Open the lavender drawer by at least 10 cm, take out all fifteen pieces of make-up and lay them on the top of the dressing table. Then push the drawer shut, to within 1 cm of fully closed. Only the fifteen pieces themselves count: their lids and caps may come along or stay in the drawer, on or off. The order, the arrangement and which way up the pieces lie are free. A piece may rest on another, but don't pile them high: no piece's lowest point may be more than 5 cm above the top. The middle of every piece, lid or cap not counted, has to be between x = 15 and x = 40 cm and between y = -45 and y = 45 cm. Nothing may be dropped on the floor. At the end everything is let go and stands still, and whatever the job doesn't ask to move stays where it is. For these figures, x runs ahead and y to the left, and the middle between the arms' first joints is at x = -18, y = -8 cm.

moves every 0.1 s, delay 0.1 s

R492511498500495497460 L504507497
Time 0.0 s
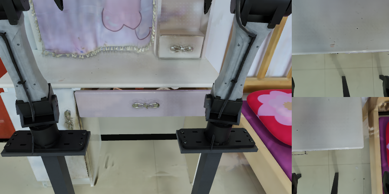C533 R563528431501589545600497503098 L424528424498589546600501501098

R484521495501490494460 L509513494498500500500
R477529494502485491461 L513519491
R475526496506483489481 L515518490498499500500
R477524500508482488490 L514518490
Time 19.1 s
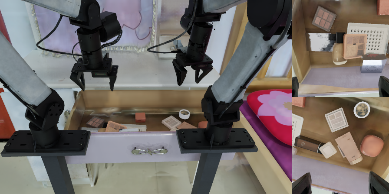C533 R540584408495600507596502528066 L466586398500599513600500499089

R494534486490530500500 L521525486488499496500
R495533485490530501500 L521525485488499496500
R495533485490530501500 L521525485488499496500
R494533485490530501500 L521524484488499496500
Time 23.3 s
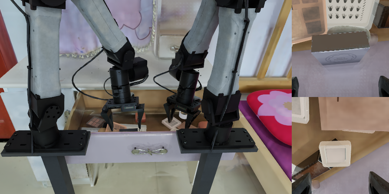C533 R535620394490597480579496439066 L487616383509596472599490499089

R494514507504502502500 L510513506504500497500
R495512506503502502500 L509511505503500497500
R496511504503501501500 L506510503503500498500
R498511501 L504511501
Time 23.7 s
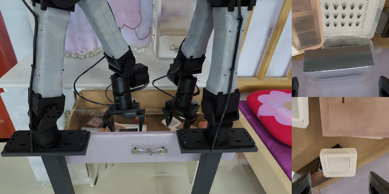C533 R533624395489598482579498439066 L489621384511596474599488499089

R498511499 L503510500
R499510500 L504509501
R498510501 L503509501
R499509501 L503509500
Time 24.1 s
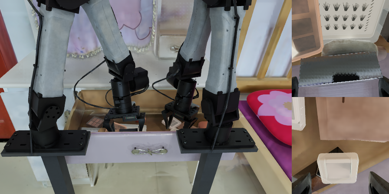C533 R533626394489598482579498439066 L489624383511596474599488499089

R499507501 L503507501
R499505501 L503504502
R499504501 L504501503
R499503500 L503500502
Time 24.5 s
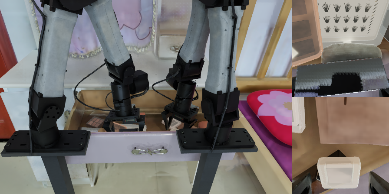C533 R533627394489598483579499439066 L489626382512596474599488499089

R500503499 L502500502
R500503499 L502500501
R500503499
hold
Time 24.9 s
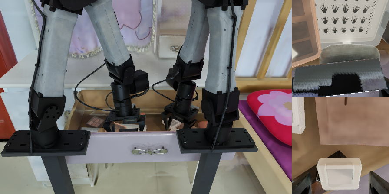C533 R533628394489598483579498438066 L490626382512596475599487499089

hold
hold
hold
hold
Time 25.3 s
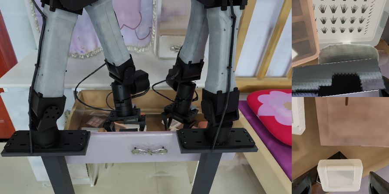C533 R533628394488598484579499438066 L490626383512596475599487499089

hold
R500500500499500500467 L500500501500500499467
R500500500499500500467 L500500501500500499467
R500500500500500500484 L500500501500500500483
R500499501500500500493 L500500500500500500491
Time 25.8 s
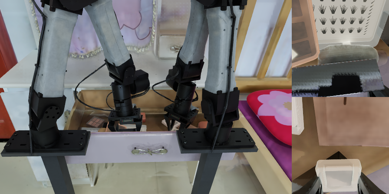C533 R533628394489598483579499438041 L490626383512596475599487499064

R500499501500500500493 L500500500500500500491
R500499501500500500493 L500500500500500500492
R500488502 L498486506
R501478503 L497472511
R496465510500504500490 L493459520500503500490
R492459516500507500490 L490451527500507500490
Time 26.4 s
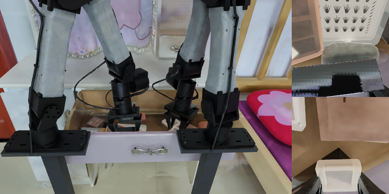C533 R532624395488598484578500438041 L489621385512596475599487499064

R488459519498511500490 L480459528499514502490
R487462516496513499490 L470468523497520505490
R488469510495513499490 L469477515496521506490
R487470511496513499490 L468479515495523507490
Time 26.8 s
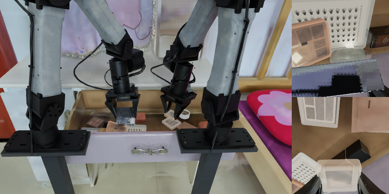C533 R527611405486598487571500429041 L484609398508597476598489487064

R486468514497514499490 L468480517495525507490
R486470516498513500490 L470482516495523506490
R485470521499514500490 L469481517495523506490
R485472522498515500490 L468480518495524507490
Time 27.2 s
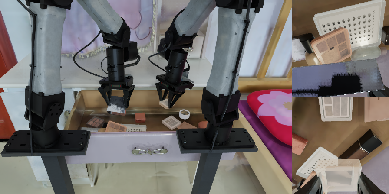C533 R523604411485598488563500422041 L478605405500597474595492471064

R486476521498513499490 L471481517495522506490
R487480522497513499490 L469481519495523506490
R488484521496513499490 L467480519494524506490
R491488515497511499490 L474484513495520506490
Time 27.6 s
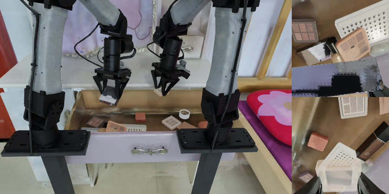C533 R519597420484598490552500415041 L470600414491596474588496453064

R491489517498510500490 L473484515495520506490
R491490519498511499490 L471484516494522506490
R492492516498508500490 L477487513495517505490
R491492520499509500490 L474486517495518505490
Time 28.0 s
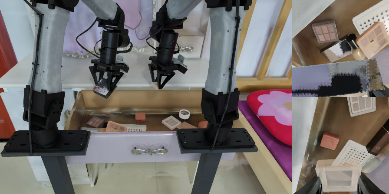C533 R516594426483598491544499410041 L464596422482595476579499439064

R491492522499509500490 L472486518494521506490
R492494518499508500490 L478488515495517504490
R492495522500508500490 L474489518495518505490
R493496523499510499490 L471488519494520506490
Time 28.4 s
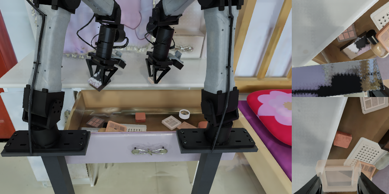C533 R513593432482598491537499407041 L458594428476594478569501428064

R490495531499511500490 L468488528495523506490
R489495534500512500490 L465488531495525506490
R490495532499512500490 L464489530495526507490
R491495531499512499490 L465490530494526507490
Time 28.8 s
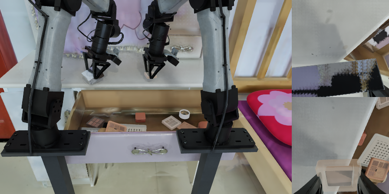C533 R508592442481598494528499404041 L449591439467593483553503415064

R492496532499512499490 L465491531494526507490
R492496532499513499490 L465492532494526507490
R493497531498513499490 L465492532494526507490
R494497531498513499490 L466492533495526507490
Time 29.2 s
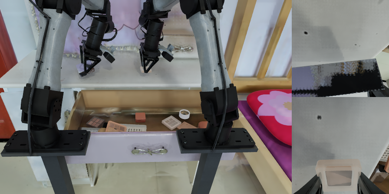C533 R504591453480598496518500402041 L440590450459591489533503406064

R499498520498510498490 L476494524496520506490
R500503516498509498490 L479497523497520505490
R501507513498509498490 L481500522497519505490
R500510517499508498490 L481502524498518505490
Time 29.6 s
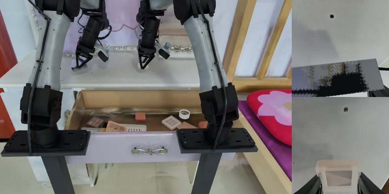C533 R501591460480598496510498400041 L434590456454589494514501401064

R502508513499507498490 L484501519499513504490
R504508509500505498490 L489504514499509503490
R505507506500503499490 L493507511500506502490
R504508506 L494510509500504502490
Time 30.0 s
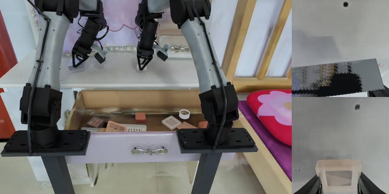C533 R500594462480598496506497400041 L430591460452588498504500400064

R504510506 L494510507
R503512506 L494511505
R503511506 L493511503
R504512506 L493512502
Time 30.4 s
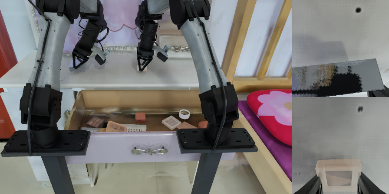C533 R500595462480598496505497400041 L430594462452588500503501400064

R504512505 L493511501
R504511504 L494508501
R504508504 L495505501
R504507504 L496503500
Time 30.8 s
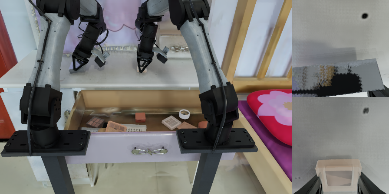C533 R500597463480598496505497400041 L430596463452588500503501400064

R504506503 L496502500
R504505503 L496502499
R504505503 L496502499
R503503502 L497501500
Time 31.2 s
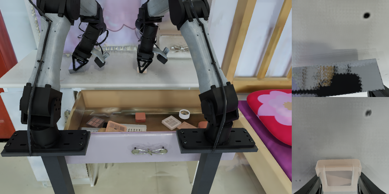C533 R501598463480598496505497400041 L429596463451587500502501400064

R502502501 L498501500
hold
hold
hold
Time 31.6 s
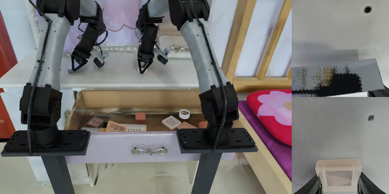C533 R501599464480598496504497400041 L428596463450587499502500400064

R501500500500500499533 L501501500500499499534
R501500500500500499533 L501501500500499499534
R500500500500500500521 L501500500500499499521
L502498501
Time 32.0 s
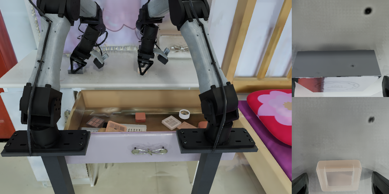C533 R502599464481598497504498400073 L428597462450586498502499400097

L502497501
L502498500
R499484499 L501489498
R500469499 L501479498
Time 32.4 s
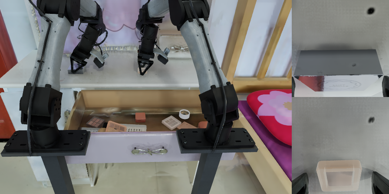C533 R502599464481598497504497400073 L428597463450587498502499400097

R503458495500496500500 L502465497
R506453490501492500500 L504455494
R512464480501484500500 L510461484501500498500
R517470475502478500500 L516468475501501496500
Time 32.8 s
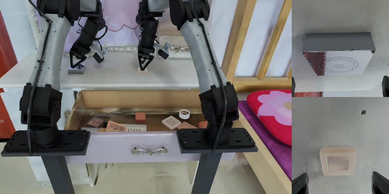C533 R502592462482598494509496400073 L428589462451587497503498400097

R519476473504473501500 L520478469501501495500
R519483473504471501500 L524487468501501494500
R517487475505469501500 L525493470502501494500
R516488479506468502500 L524496472503501494500
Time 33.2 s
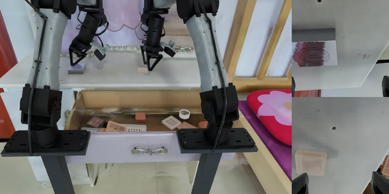C533 R509590452485598488532494406073 L434586451455589495501495400097

R516487481508468503500 L524495476505500494500
R516487482508468503500 L525494478506500493500
R516488482509468503500 L525494478506500493500
R516489483509467502500 L525496477506500493500
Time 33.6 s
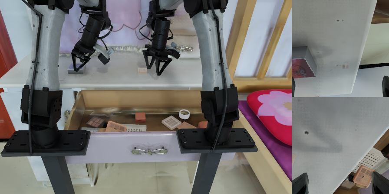C533 R515590444487598485558495418073 L440587442459591494500494400097

R516492483508467502500 L525497476505500493500
R516493484508468502500 L525499476505500493500
R516495484508468502500 L525501477505500493500
R516496484508468502500 L525502477505500493500
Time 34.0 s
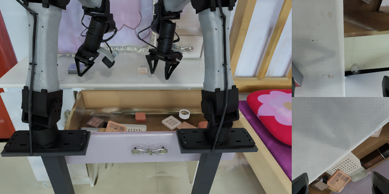C533 R521592436491598483579497438073 L447588433463593495498494400097

R516497485508467502500 L525503477505499493500
R516498486508467502500 L525505477505499492500
R516500487508468502500 L525506478505499492500
R515501487508468502500 L525508478505499492500
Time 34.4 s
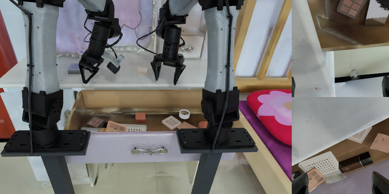C533 R526594429495598483593498463073 L453590425468595495497494400097

R515503488508468503500 L525509480504499492500
R514504488508467503500 L525511480504499492500
R514505489508467503500 L525512481504499492500
R514506490508467502500 L525513480505499491500
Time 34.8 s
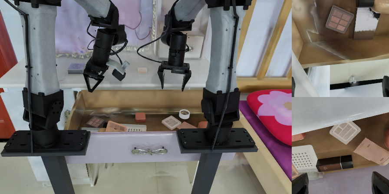C533 R532598421498599483600500491073 L459595417472596495496494400097

R514508491508468502500 L525514481505499491500
R514509491508468502500 L526514482505499491500
R513509491508468502500 L527515484504499491500
R513509492508467503500 L526516484504499491500
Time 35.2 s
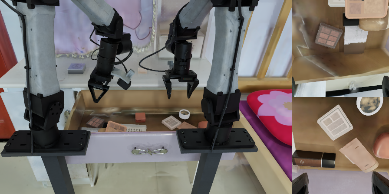C533 R537604414503599484598501520073 L465601409477597495495494400097

R513509493508467503500 L526516483504499491500
R513510493508468503500 L526516482504499491500
R507505499508476502500 L521510489504499492500
R506504501508477502500 L519508492504498492500
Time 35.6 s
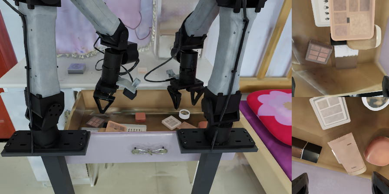C533 R542609408505599487589501545073 L471606403481598495493494400097

R505504503508479502500 L518508493504498492500
R506505499506480502500 L517509490504499493500
R504502501505484502500 L515506491503500494500
R503500503506486502500 L513504494503499494500
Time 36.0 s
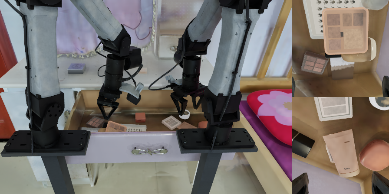C533 R544611405507599490580501560073 L475609400485599496494495400097

R502500504506487502500 L512504495503499494500
R502500502505488502500 L511504494502499495500
R502500502504488502500 L511504493502500495500
R502500502504489502500 L511504494502500495500
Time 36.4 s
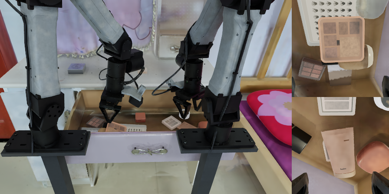C533 R545613404507599492574500567073 L477611399487599497494496400097

R502500502505489502500 L510505493502500495500
R501499502505490502500 L509504494501500496500
R499498504504493502500 L507502496501500496500
R498497506504495502500 L506501497501500497500
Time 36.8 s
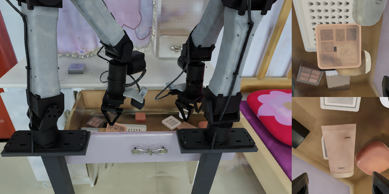C533 R547614402508599493569499573073 L479612397489599498494497400097

R498496507504497502500 L504501498501500497500
R498496506503497502500 L504501497
R498496505503498502500 L503501497
R497496504503498502500 L503501497
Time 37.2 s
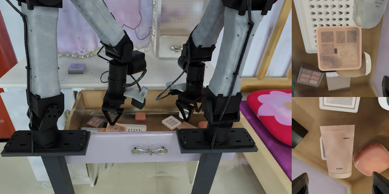C533 R547614403508600494568499574073 L479612397490599498494497400097

R497496504503498502500 L503500498
R498498502 L504499500
L503498501
L501498501
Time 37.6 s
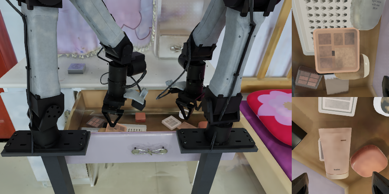C533 R547613404507600497566497575073 L479612396491600498494497400097

hold
hold
hold
hold
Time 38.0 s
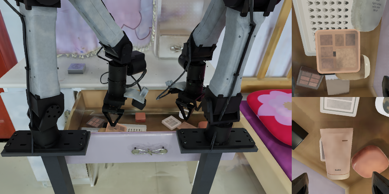C533 R546613404506600497566498575073 L480612397492600499494498400097

hold
R500511500 L500511501
R499522499 L501522502
R499531498 L501531502
R499531500 L501534501
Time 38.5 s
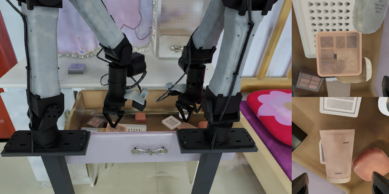C533 R547618402506600495566499575073 L480616397492600498494498400097

R498526505 L502530502
R497517508503501500500 L503520504
R498514507 L502517503
R499513504 L501516502
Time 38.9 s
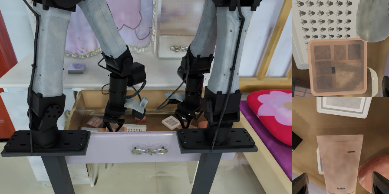C533 R546624403506600497566498575073 L480623397492600499494498400097

R500514500 L498517499
R500513498 L497516498
R500512499 L498514499
R500512499 L498514499
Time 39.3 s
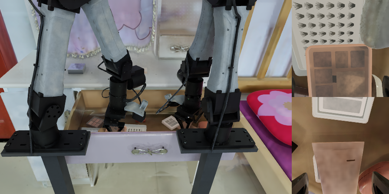C533 R546628403506600497566498575073 L480626397493600499494499400097

R500512499 L497515498
R500509498 L497512498
R500506499 L497509498
R500504499 L498507499
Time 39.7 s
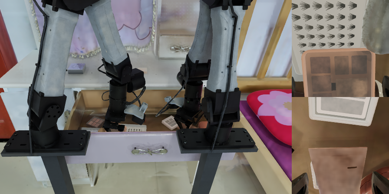C533 R546630403506600498566498575073 L480628397493600500494499400097

R500504498 L497506498
R500504496 L497506498
R501504496 L496506497
R501502497 L497505498
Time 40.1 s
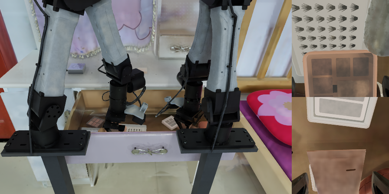C533 R546631403506600498566498575073 L480629397493600499494499400097

R501501498 L499502499
hold
hold
hold
